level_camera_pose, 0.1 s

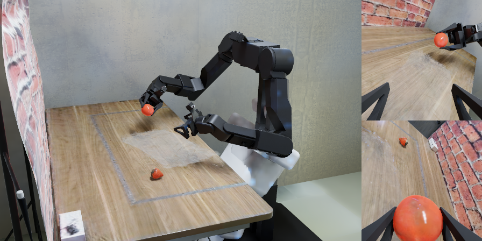R -162 631 1881, -19 36 -91, -74 -66 -11, 60. L 3 625 1673, -79 21 58, 50 -33 80, 89. Camera 792, 0 34 94, 100 0 0
R459658720481536409426434489060 L501656668421521558550467580089

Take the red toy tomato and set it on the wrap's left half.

R472657709491526404440421485020 L498656673432517571562462569090
